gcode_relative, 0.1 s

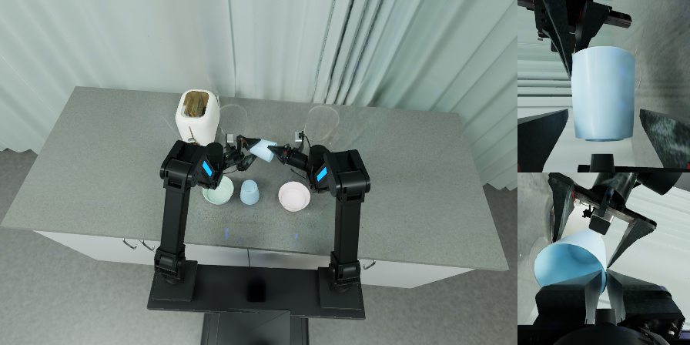R 439 -29 191, 46 88 -6, -21 18 96, 4. L 461 22 158, 55 -82 -13, -12 8 -99, 81. Camera -155 -8 1072, 49 2 -87, 5 -100 0

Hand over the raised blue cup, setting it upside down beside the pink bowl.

T1 G91 G1 X0.0 Y0.0 Z0.0 A0.0 B0.0 C0.0 S0.0
T2 G91 G1 X0.4 Y-0.6 Z0.1 A-0.2 B0.2 C-0.3 S50.2
